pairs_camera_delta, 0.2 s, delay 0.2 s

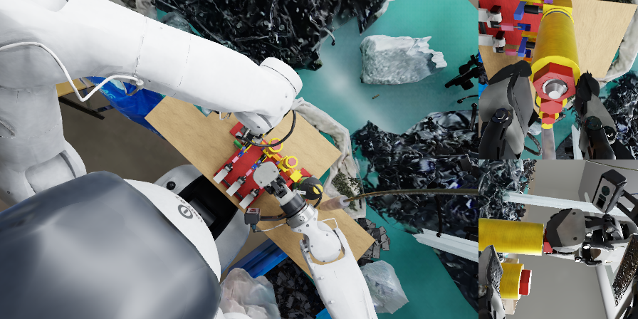R 51 14 644, -64 -77 5, -12 4 -99, 99. L 50 -85 652, 2 5 100, 59 -81 3, 35. Camera 985, 0 -8 -100

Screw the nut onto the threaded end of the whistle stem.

R: position x=+0 y=+0 z=+0 rotation rx=+0.0 ry=+0.0 rz=-0.1 grip=+1 | L: position x=-1 y=+2 z=+1 rotation rx=+0.3 ry=+1.4 rz=+28.9 grip=-35
